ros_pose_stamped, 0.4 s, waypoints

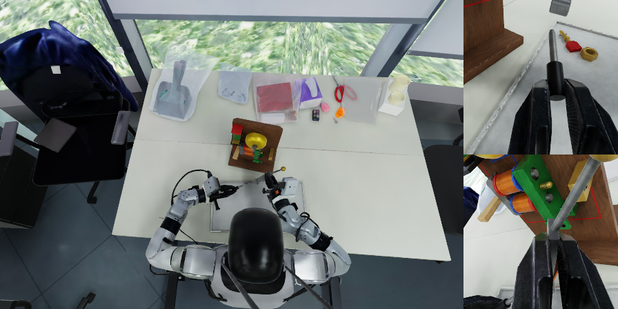R 287 -54 168, 91 35 -22, 21 -85 -48, 6. L 259 65 82, 30 -92 -24, -93 -34 12, 12. Camera -33 51 1038, 41 2 -91, 4 -100 -1
right_pose: {position: {x: 0.2874, y: -0.0542, z: 0.1681}, orientation: {x: -0.779, y: 0.057, z: -0.566, w: 0.265}}
right_gripper: {position: 0.0059}
left_pose: {position: {x: 0.2586, y: 0.0650, z: 0.0825}, orientation: {x: 0.666, y: -0.420, z: 0.475, w: 0.393}}
left_gripper: {position: 0.0116}

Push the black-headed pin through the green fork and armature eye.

right_pose: {position: {x: 0.2995, y: -0.0644, z: 0.1708}, orientation: {x: -0.762, y: 0.077, z: -0.636, w: 0.095}}
right_gripper: {position: 0.0000}
left_pose: {position: {x: 0.2491, y: 0.0651, z: 0.1143}, orientation: {x: 0.663, y: -0.177, z: 0.526, w: 0.502}}
left_gripper: {position: 0.0000}
